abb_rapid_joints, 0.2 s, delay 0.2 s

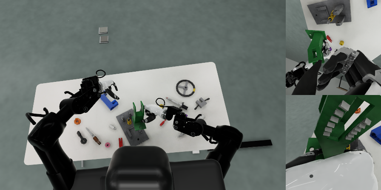R joints 53 -33 15 97 -57 2 -19, 365 -22 157, -25 84 -47, 97 20 -15, 34, tips -36 116 223, -30 168 204, -40 120 159, -60 125 150, -80 130 142. L joints -124 21 42 -73 0 -23 27, 463 94 283, -17 -62 -76, 94 13 -32, 58, tips 36 107 226, 29 181 206, 41 123 159, 61 128 151, 82 135 145. Camera 22 -29 1224, 41 -1 -91, -6 -100 -2
T_ROB_R: MoveAbsJ [52.6,-33.2,15.1,97.2,-57.3,1.8,-18.8], vmax, fine, tool0;
T_ROB_R: g_MoveTo 34.4;
T_ROB_R: Set_thumb [-35.9,116.5,222.6];
T_ROB_R: Set_index [-30.0,167.8,204.4];
T_ROB_R: Set_middle [-39.5,119.9,158.6];
T_ROB_R: Set_ring [-60.0,125.0,150.0];
T_ROB_R: Set_little [-80.1,129.9,142.1];
T_ROB_L: MoveAbsJ [-124.0,20.6,42.2,-73.3,0.2,-23.1,27.3], vmax, fine, tool0;
T_ROB_L: g_MoveTo 58.2;
T_ROB_L: Set_thumb [36.0,107.4,226.1];
T_ROB_L: Set_index [28.6,180.7,206.0];
T_ROB_L: Set_middle [41.0,122.7,159.2];
T_ROB_L: Set_ring [61.3,127.8,151.0];
T_ROB_L: Set_little [81.7,134.6,144.6];

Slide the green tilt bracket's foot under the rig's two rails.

T_ROB_R: MoveAbsJ [52.8,-33.8,14.7,97.7,-57.6,2.0,-18.7], vmax, fine, tool0;
T_ROB_R: g_MoveTo 0.0;
T_ROB_R: Set_middle [-39.5,119.9,158.5];
T_ROB_R: Set_little [-80.1,129.9,142.0];
T_ROB_L: g_MoveTo 63.1;
T_ROB_L: Set_thumb [36.0,108.1,226.0];
T_ROB_L: Set_index [28.7,180.2,206.1];
